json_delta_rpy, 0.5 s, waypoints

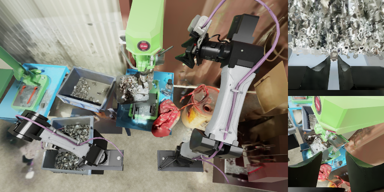R 330 -147 422, 54 79 -30, 84 -46 30, 52. L 77 424 -177, -5 24 -97, 99 14 -2, 15. Camera -82 -18 831, 48 1 -88, 2 -100 0

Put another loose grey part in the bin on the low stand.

{"right": {"rotation": {"roll": 0.0, "pitch": 0.1, "yaw": 0.0}}, "left": {"position": {"x": -1.5, "y": 14.2, "z": -32.1}, "rotation": {"roll": 1.3, "pitch": -0.5, "yaw": -0.5}, "grip": 0.09}}
